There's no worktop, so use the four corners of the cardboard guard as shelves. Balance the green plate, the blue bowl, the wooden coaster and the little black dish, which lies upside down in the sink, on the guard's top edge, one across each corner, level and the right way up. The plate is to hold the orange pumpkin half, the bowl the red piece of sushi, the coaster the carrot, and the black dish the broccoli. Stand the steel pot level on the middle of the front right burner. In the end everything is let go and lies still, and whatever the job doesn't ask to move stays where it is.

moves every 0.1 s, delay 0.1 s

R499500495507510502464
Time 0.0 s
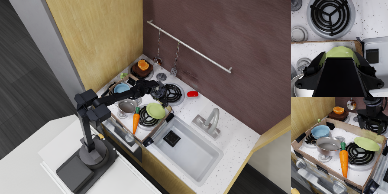C558 R522701367518597516433500574056

R496501494514519505464
R493500489519527508477
R490500487520530509495
R488500486521531509500
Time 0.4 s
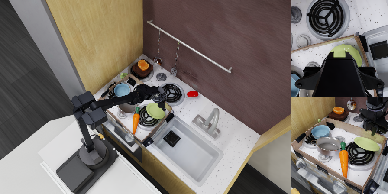C558 R521700364516594530455480587022

R489500486521531509500
R489500485521530509500
R489501485520529508500
R488502484520530508500
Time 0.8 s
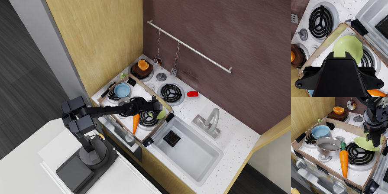C558 R517700359521584550499449586022

R487502484520530509500
R488504483518527508500
R489505483516525507500
R489508485511519506500
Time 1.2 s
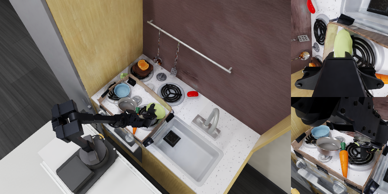C558 R513700353533571562536430561022

R490509488507512504500
R494506492503506502500
R496503496500503501500
R497501499
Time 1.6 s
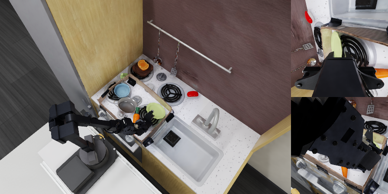C558 R511702349540567563547426548022

R496502500
R496503500
R497503500
R498501501
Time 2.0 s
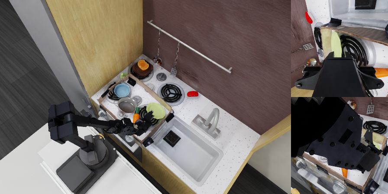C558 R511703349540567563548426548022

hold
hold
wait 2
R503505506500499501500
R507509511
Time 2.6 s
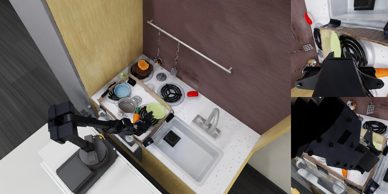C558 R511703349541567562548426547022

R506512512
R505512510
R504510509
R504509508
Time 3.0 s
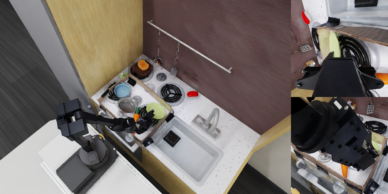C558 R512706352540567563549426547022

R503506505
R502503503
R502501501500499500495
R501501501500499500495
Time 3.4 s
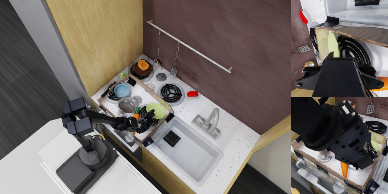C558 R513708354540567563549427547021

R502500501500499500491
R502500501500499500492
R501500501500500500493
R500500500500500500495
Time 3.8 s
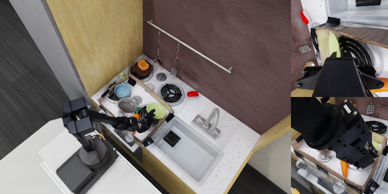C558 R513708354540567563549427547009

R500500500500499500495
hold
hold
hold
R500500500500500500505
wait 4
R502487500501499499490
R504473500
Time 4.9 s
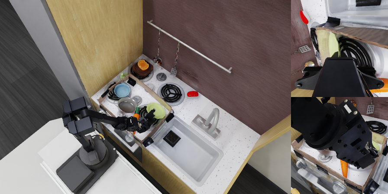C558 R513708354540567563549427548005

R502467494503491498497
R502463490506481496497
R502477481508476499497
R503487478509472500497
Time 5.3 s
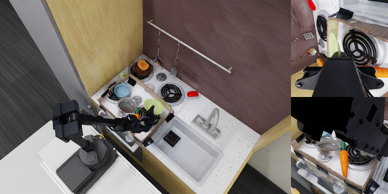C558 R512698353523564573537425555005

R503494477509470500497
R501498477509470501497
R500499478510469501497
R501500479510469501497
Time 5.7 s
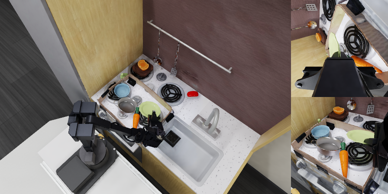C558 R511694345486554583510417555004

R500501479509469502497
R499501480509468501497
R499501482509467501497
R498502483509467501497
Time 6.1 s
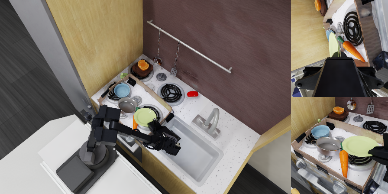C558 R510694337447544573486411544004

R498503484509467500497
R498504484509467501497
R498507486508470501497
R498511487507474501497
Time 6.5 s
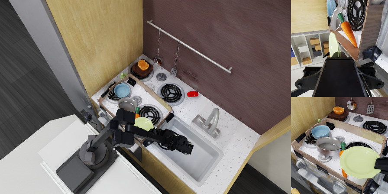C558 R509695329419537547471407523004

R499514491505482501497
R500517495503490500497
R500510498501495500497
R499503500
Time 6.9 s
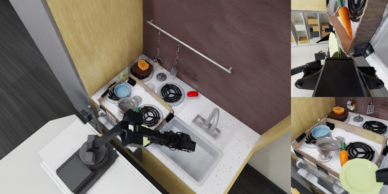C558 R508701325411533530468406510004

hold
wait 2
R498506502
R496513502500500500497
R497514501
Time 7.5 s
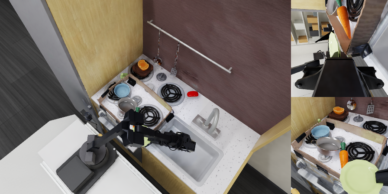C558 R508701325410534529468406510004

R498512500
R498508500
R498505500
R498503500500500501515
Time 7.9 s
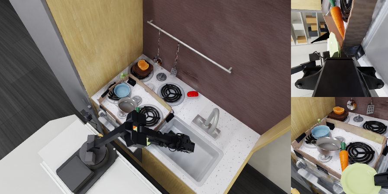C558 R508706326411535529467406510004

R498502500500500501515
R498501500500500501511
R498501500
hold
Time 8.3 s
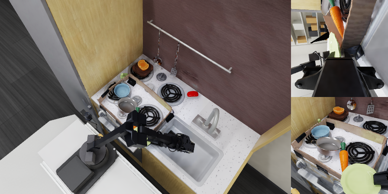C558 R508706326411534529467406510017

hold
hold
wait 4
R512495496499502500500
R524490491498505500500
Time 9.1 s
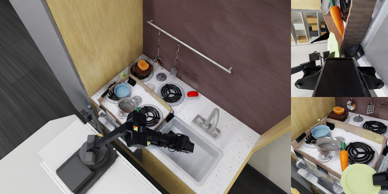C558 R508707326410534529468406510017

R524494495492514495539
R519500501486523490539
R516503505483529487525
R514502506481530487507
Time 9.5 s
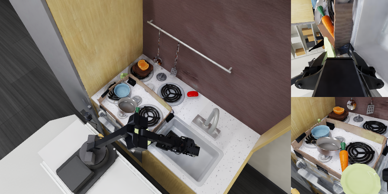C558 R516707325420545540465411530052

R512503506480530488500
R512503506480530488500
R511503508481529487500
R511502510481528487500
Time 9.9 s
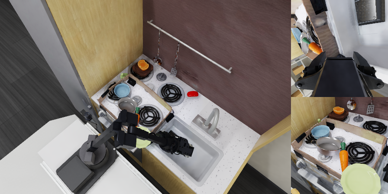C558 R521711328450571550472432568056

R510503509480528487500
R510503507479527487500
R511502507480528487500
R512503508481528486500
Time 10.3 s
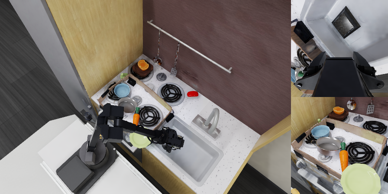C558 R527714330486590540498459591056

R511504509481527486500
R510505510481526487500
R511506512481526488500
R512507513481525488500
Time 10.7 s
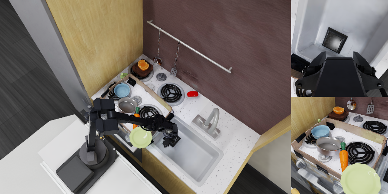C558 R531717331512598515530482594056

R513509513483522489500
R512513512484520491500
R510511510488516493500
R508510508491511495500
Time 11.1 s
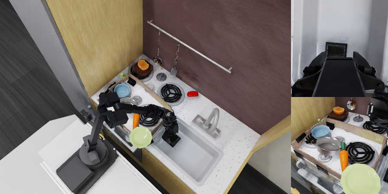C558 R536721334528594480563498578056

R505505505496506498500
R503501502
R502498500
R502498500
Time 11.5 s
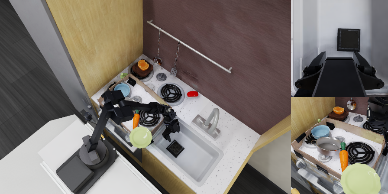C558 R537724335528592473567501574056

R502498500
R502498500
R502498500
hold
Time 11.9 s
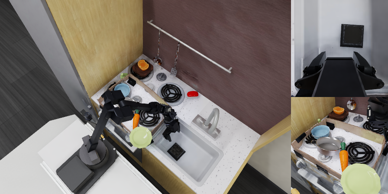C558 R538723335529592473567501574056

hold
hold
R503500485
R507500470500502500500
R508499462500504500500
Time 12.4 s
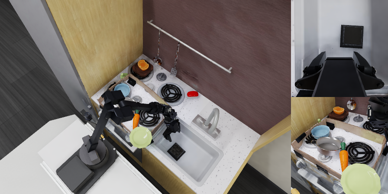C558 R539723334529592473568501573056

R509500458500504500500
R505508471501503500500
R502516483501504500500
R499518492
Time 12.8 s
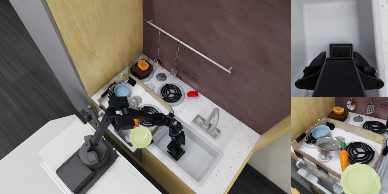C558 R542724320528592471572500569056

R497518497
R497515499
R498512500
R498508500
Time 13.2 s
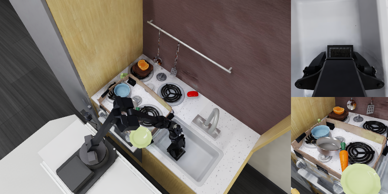C558 R543729320527592471572500569056

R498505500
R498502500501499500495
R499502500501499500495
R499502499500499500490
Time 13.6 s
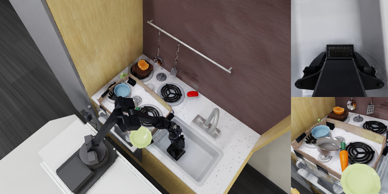C558 R542731320527592471572500569053

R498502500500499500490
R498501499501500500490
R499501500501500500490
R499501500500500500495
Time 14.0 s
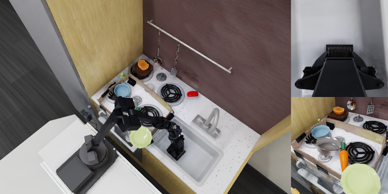C558 R542731320528592471572500570046

R499501500500500500495
R499501500500500501495
R499501500500500501505
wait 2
R502490501503500503500
R504479502507500506500
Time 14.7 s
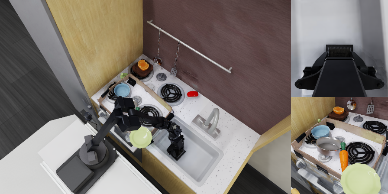C558 R542731320527592473571500570046

R506480503515501513500
R507485503521501519500
R509486502524501521500
R508487502525501522500
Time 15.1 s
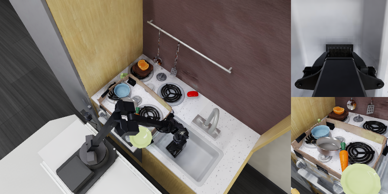C558 R541727322506599490570502572046

R504492504525501523500
R502493506525500523500
R499495508525500523500
R496497510525500523500
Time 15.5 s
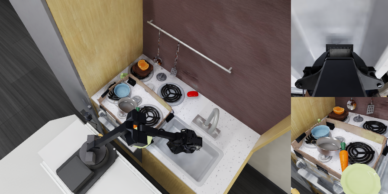C558 R540724324472593525569502572046

R493500512525499523500
R492501513524499522500
R492502512520499518500
R494502509517499514500
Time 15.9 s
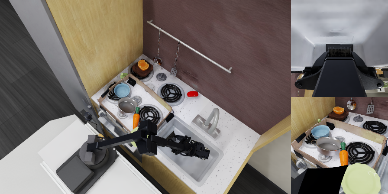C558 R536723329444564553569501572046

R496501507512499510500
R498501505509499507500
R498501506507499505500
R498502508507498504500
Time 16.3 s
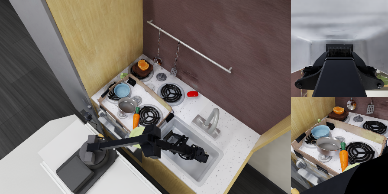C558 R533725332434543562569501573046

R499504507506498502500
R499506506504498501500
R500502504503498500514
R502498502502498499511
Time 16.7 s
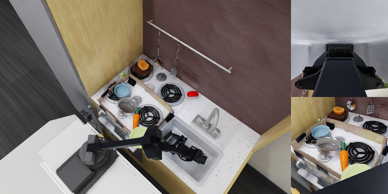C558 R532728333432536564569501572047

R502496502502499499508
R502496502
R502497502
R502497502
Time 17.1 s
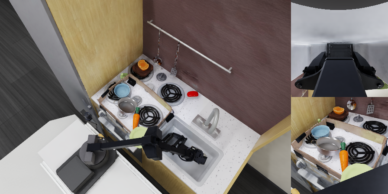C558 R532728333432536564569500573056

R501498502
R501499501
hold
hold
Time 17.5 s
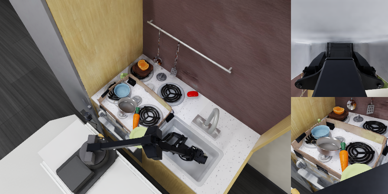C558 R533727334432536564568499573056

hold
hold
R504487497499500500500
R508474492498501500500
R509471489501501497500
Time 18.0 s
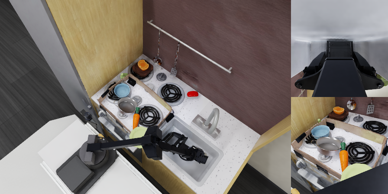C558 R533726334431534564568499574056

R511469488503500494500
R509482488508494487495
R508495489512489480495
R507502491515486477490
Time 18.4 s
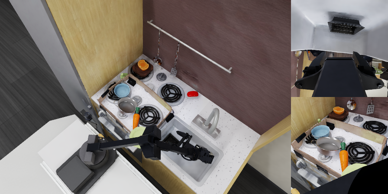C558 R536717331431536563562484577053

R507505492516485475490
R507505493517484474490
R508504492517484474490
R507504492517485474490
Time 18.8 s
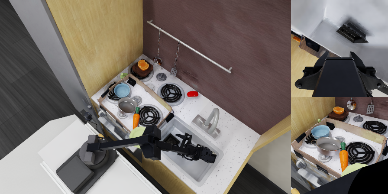C558 R538718329431543557530445578040

R507505492517485474490
R506504491517485475490
R506504490517485476490
R505507491515487479494
